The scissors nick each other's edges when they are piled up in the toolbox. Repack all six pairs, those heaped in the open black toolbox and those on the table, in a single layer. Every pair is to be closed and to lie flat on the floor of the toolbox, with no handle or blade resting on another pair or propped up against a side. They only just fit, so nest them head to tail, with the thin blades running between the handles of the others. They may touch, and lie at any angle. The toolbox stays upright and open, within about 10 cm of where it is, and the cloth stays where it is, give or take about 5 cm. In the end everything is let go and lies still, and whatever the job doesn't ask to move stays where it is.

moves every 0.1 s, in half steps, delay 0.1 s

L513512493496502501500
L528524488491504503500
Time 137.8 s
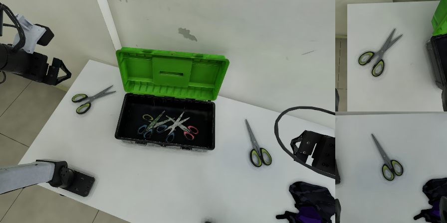C565 R587603272516588545594500467098 L418604330514588545594501467098

L551546477483506506493
L567560472479506507493
L583580466472506510480
L594590465471504513484
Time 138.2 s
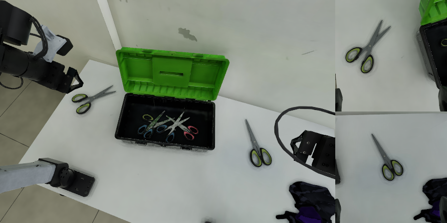C565 R587603272516588545594500467098 L430613325515593534591501458085

L602598464469504513476
L602600464469504515484
L601598462471502514476
L603598461471504514484
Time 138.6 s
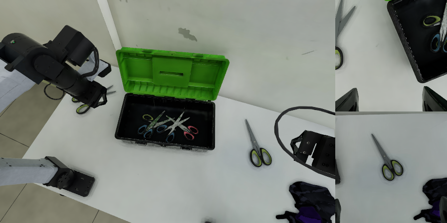C565 R587603272516588545594500467098 L448629318509598515586500449054

L602596459471504514476
L602596459471504514484
L595586462473504514491
L589572464474504511500
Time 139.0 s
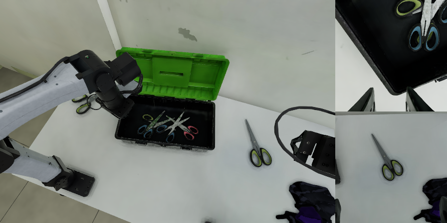C565 R587603272516588545594500467098 L465646311499600499582500442030

L575550473481502507500
L560538477485502505500
L536528483489500506500
L522522486491498505500
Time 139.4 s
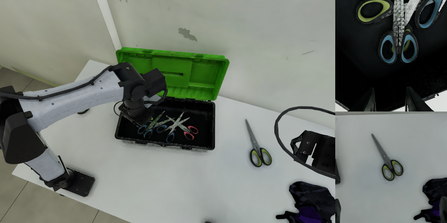C565 R587603272516588545594500467098 L475655307496600492579499439030

L511514490493498505500
L506510492495496504500
L502504493495498504500
L499502496
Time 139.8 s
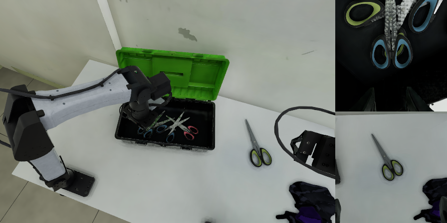C565 R587603272516588545594500467098 L477657307495599491579499439030

L498500494
L498500494
L498500494
L498500494
L498500494
L495500493
L494500494
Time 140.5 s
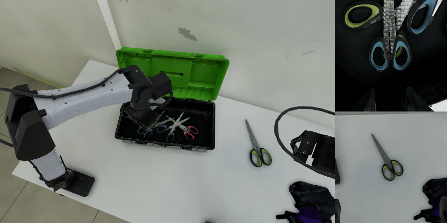C565 R587603272516588545594500467098 L477657307495599490579498439030

L494500494
L497500497
hold
hold
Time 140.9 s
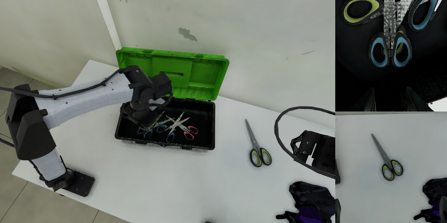C565 R587603272516588545594500467098 L477657306493599489580499440030

hold
L502516499
L501532497499498498500
L501554496
L500572494
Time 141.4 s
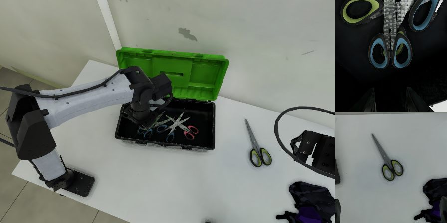C565 R587603272516588545594500467098 L476660306493599488580499440030

L504572499
L510568503
L510556505504502494500
L510548505504502494500
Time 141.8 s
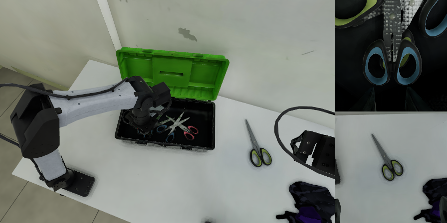C565 R587603272516588545594500467098 L475669305492599487581499441030

L508536504502502495500
L505530502
L503524501
L500520500
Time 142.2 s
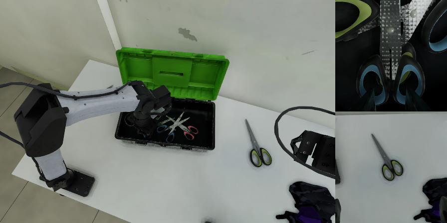C565 R587603272516588545594500467098 L476673305494599488580498441030

L500516500
L497512499
L497510499
L496510499
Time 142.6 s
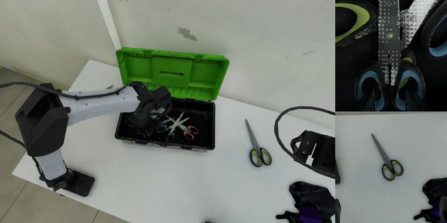C565 R587603272516588545594500467098 L477674306494599488580498441030

L496510499
L495508498
L497506499
hold
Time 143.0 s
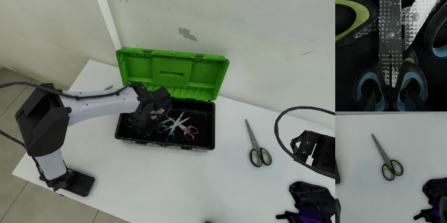C565 R587603272516588545594500467098 L476675305494599488580498441030

hold
hold
hold
hold
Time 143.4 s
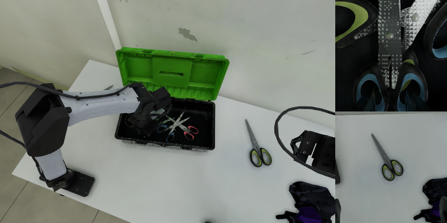C565 R587603272516588545594500467098 L477675306494599488580498440030

L499500498500500500470
L499500498500500500470
L499500498500500500483
L498500501500500500483
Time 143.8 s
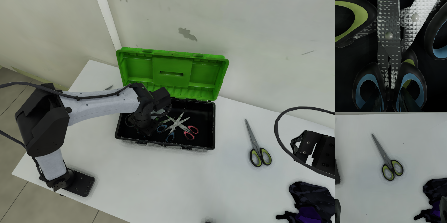C565 R587603272516588545594500467098 L477675306494599488580498440018

L498500501500500500483
L500480500
L500462500
L500426500503500497490
L501392504506502494490
L500362506512502487490
L496344506517502481490
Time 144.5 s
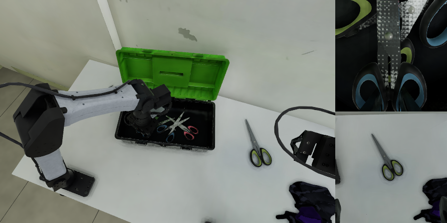C565 R587603272516588545594500467098 L477667306495599489580497440018

L483358500516492486490
L473380495514482493490
L466408495515456501490
L463424498519434506490
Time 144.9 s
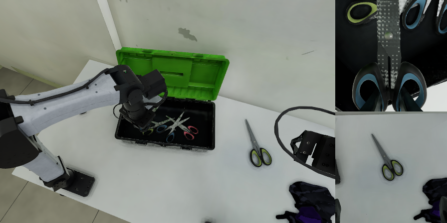C565 R587603272516588545594500467098 L475649305502600495583496444018

L465440502523422511490
L468452505526420512490
L462486505516426520490
L453518504506432523490
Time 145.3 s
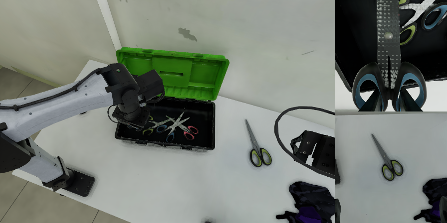C565 R587603272516588545594500467098 L471646304494600501597506475018

L453558500498446524490
L454596497490456525490
L467606503491470518490
L486598509498478507490
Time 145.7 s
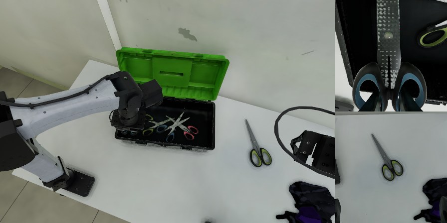C565 R587603272516588545594500467098 L463659301480598492598520495018

L502570512504486499490
L508552512505490496490
L508536512505492496490
L506528511505494496490
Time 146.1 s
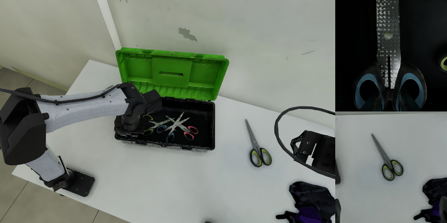C565 R587603272516588545594500467098 L462669302479597491598521498018

L503514509503494497490
L503502509504494499490
L503496509
L499496509
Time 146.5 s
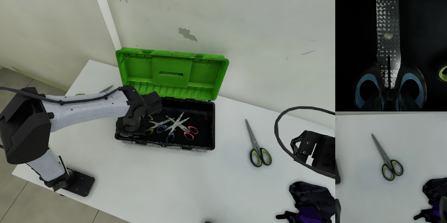C565 R587603272516588545594500467098 L463672302481598492598519498018

L498496507
L498496507
L498496507
L498496507
L498496507
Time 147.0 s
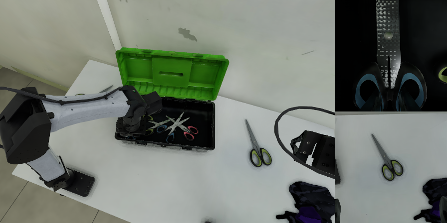C565 R587603272516588545594500467098 L463672302481598492598519500018

L500496506
L499496504
L499496504
L498496501
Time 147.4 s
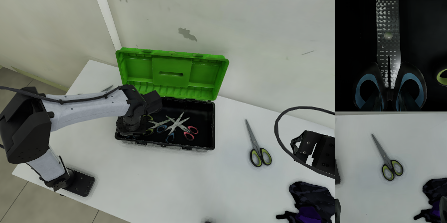C565 R587603272516588545594500467098 L463671303481598492598519501018

L498498501
hold
hold
hold
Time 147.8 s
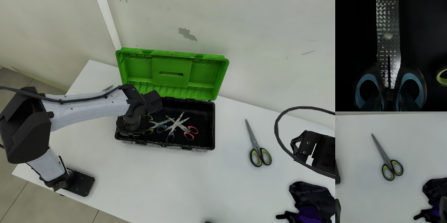C565 R587603272516588545594500467098 L463671303480598492598520501018

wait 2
L499508498
L501518496
L501524496
L501532496
L501532496
L501528496
L503522497
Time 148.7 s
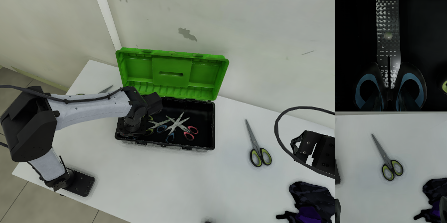C565 R587603272516588545594500467098 L463675303480598492598520501018

L503518497
L501514497
L501510496
L498510494
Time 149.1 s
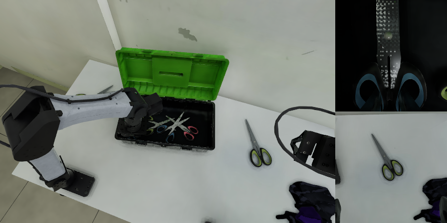C565 R587603272516588545594500467098 L463676303481598493598520501018

L498508494
L498508494
L501506496
L501504497
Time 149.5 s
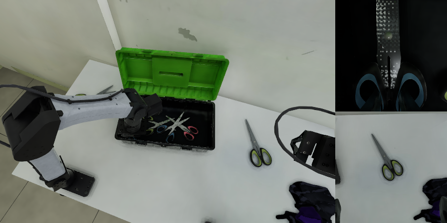C565 R587603272516588545594500467098 L463676303480598492598520501018

hold
hold
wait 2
R486510507501502502500 L500500500500500500516
R471518514 L500500500500500500516
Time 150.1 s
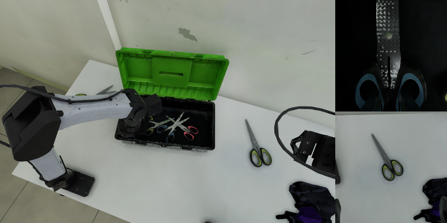C565 R587603272516588545594500466098 L463677303481598493598520502019

R447536525499508504495 L500480500500500500514
R432542535502512506495 L500460500
R415554547504520505487 L504426505504502501500
R407562556505528507490 L510392511508504499500
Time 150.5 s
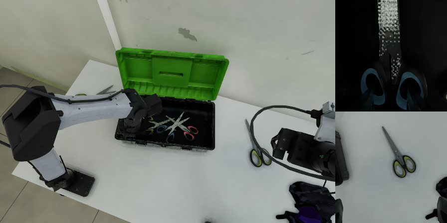C565 R574612277511591541595503468089 L463675303479597492598521502033

R402568565506532506484 L510356528517508494500
R406566570509538507489 L501336538523512494500
R408570575507540508484 L470336540528516494500
R407576578508542510489 L444346541528518496500
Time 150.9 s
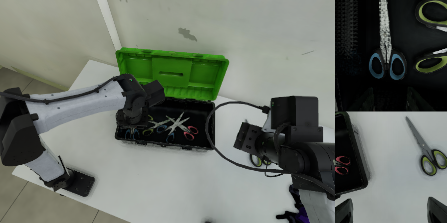C565 R555624285510592538592506461069 L467654309486599504599514500033

R402578577508540510484 L407358542529520498500
R400578576508540510489 L385362547533522497500
R398574577508538512484 L376366550536528494500
R395574575508538512489 L374368551537532491500
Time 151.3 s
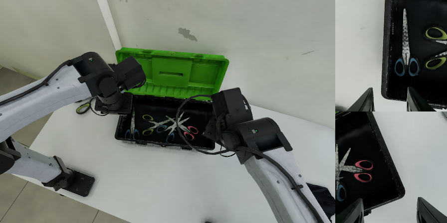C565 R537639295510594534586509449048 L453634316491598520599510496033

R393568576510536511488 L376376552537538491500
R390558579513532512494 L383382554537542491500
R400546576515530512500 L400390548535546490500
R412540569515526512500 L418396544532548489500
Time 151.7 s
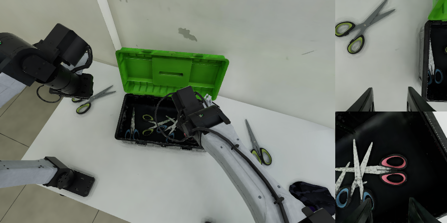C565 R519652305509594532578513439037 L430617324498594535599506489033

R431532556513522508500 L444412535528546488500
R444528545511518507500 L461424529524544489500
R463518534510514503500 L481442519519538489500
R475514526509510501500 L492452513518532490500
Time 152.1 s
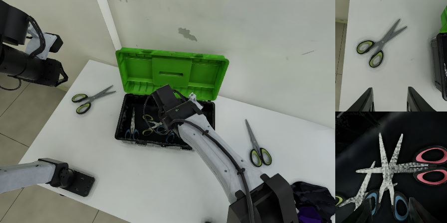C565 R509659311507594534572518434037 L418608329507590542597503477033

R488508519506508498500 L503464509514526493500
R495506515506506498500 L507468508513520493500
R498504511505504496500 L510470509513514493500
R501502508505502496500 L510472509513510493500
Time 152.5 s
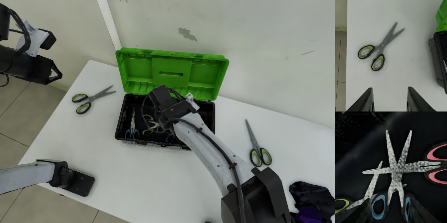C565 R507660312507593535570521432037 L417606329512590543595502470033

R502502506 L510476509511508496500
R502502506 L508476510511508496500
R503502503 L508476510511506496500
R503502503 L508478510511506496500
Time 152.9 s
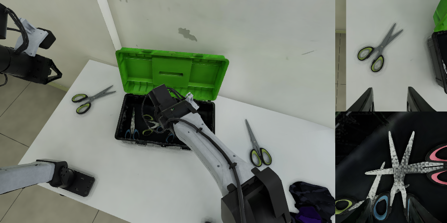C565 R507660313507593536570521432037 L418605329513589544595501468033

R503502503 L505484509509504497500
R503504501 L503490508508502497500
R501504502 L500492506
L499494503
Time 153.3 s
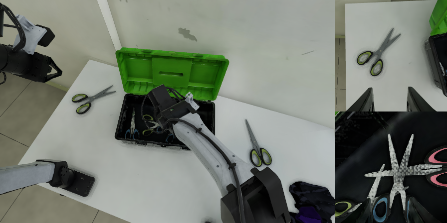C565 R508660313509593537570521432037 L419604330516588546594501466033

L500496500
L499496498
hold
hold
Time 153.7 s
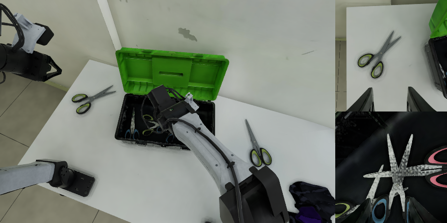C565 R508660313509593537570520432037 L419603330516587547594501466033

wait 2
R499514503492502503500
R499530503484504503500
R499550503480504505500
R501566496474504505500
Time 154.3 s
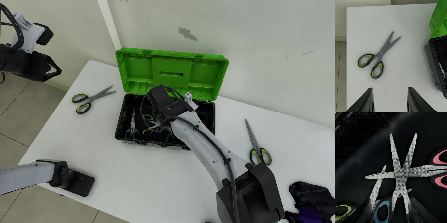C565 R506663315509594534570518431037 L419603330516587547594501466033

R506570487479502505500
R507564489485502505500
R503550490491500505500
R503546490493500505500
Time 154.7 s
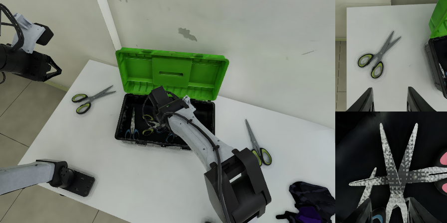C565 R507672314509596527569514429037 L419603330516587547594501466033

R503542490495500504500
R505536490494500502500
R505530490494500502500
R506524492494500502500
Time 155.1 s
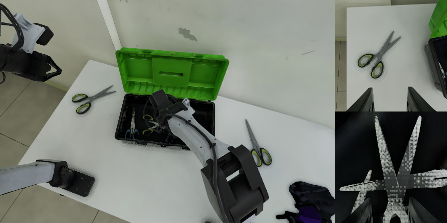C565 R506676314508596527569514429037 L419603330516587547594501466033

R505518490494500502500
R504514488494500502500
R506514487494500502500
R506514487494500502500
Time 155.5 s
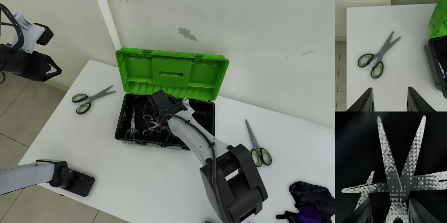C565 R506677315508596528569515429037 L419603330516587547594501466033

R506514487492500501500
R506512487492500501500
R506512487492500501500
R506512487494500500500
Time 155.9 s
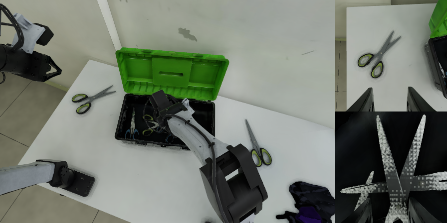C565 R506677315508596528569515429037 L419603330516587547594501466033

R507510489494500500500
R507510489
R505508490
R503508490
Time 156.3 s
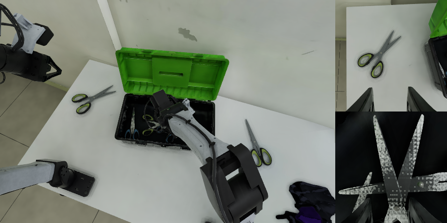C565 R506677315507596527569515429037 L419603330516587547594501466033

R503508490
R501506491
R502506493
R500506489
R502506487
R502506487497500499463
R504506486497500499463
R498502494499500503482
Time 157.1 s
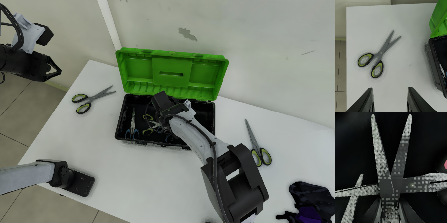C565 R508678313509596525569513428015 L419603330516587547594501466033

R497502497499500503486
R497502497499500503486
R495502498501498502486
R494484500
R494466500501498504490
R492454503
R491440503
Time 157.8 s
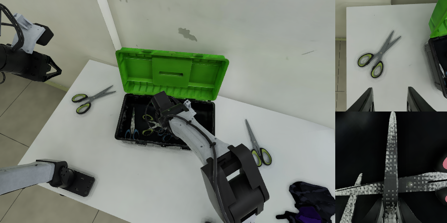C565 R508678313508597525569512428015 L419603330516587547594501466033

R492434507506498504490
R490428514510500505490
R488430521515500505490
R487430528517500505490
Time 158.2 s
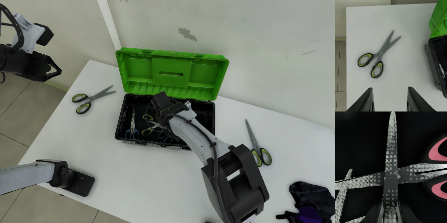C565 R509677309510598519569507428015 L419603330516587547594501466033

R487436530517500507490
R487438530517500507490
R487442530517500507490
R485442531517500507490
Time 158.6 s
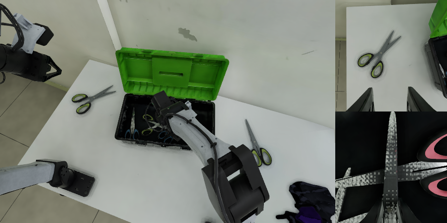C565 R509677309510598518569506428015 L419603330516587547594501466033

R485442531519500506490
R485442531519500506490
R486442533519500506490
R488444532517500507490
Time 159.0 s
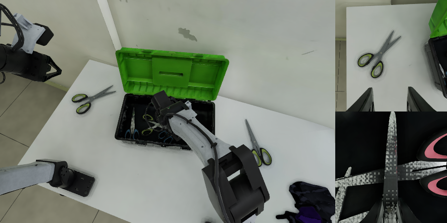C565 R508675310509598519569508428015 L419603330516587547594501466033

R493458524514500504490
R498480511507500502490
hold
R504510499
